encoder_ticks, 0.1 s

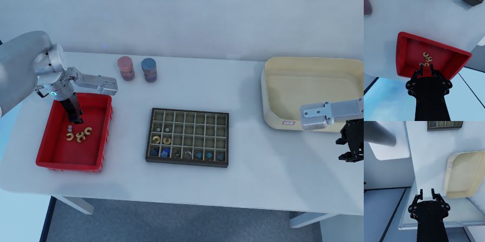R joints 150 52 -146 -101 36 29 80, 383 -294 269, 0 -1 -100, 100 2 0, 29. L joints -117 39 144 -70 -48 27 -61, 487 369 109, 0 1 -100, -94 -34 0, 22. Camera 122 37 862, 45 4 -89, 9 -100 0
3756,2635,392,901,2455,2373,2954,29,715,2494,3691,1254,1500,2353,1356,22

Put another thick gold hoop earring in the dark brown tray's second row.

3756,2635,392,901,2455,2373,2954,30,727,2495,3691,1256,1497,2351,1368,34
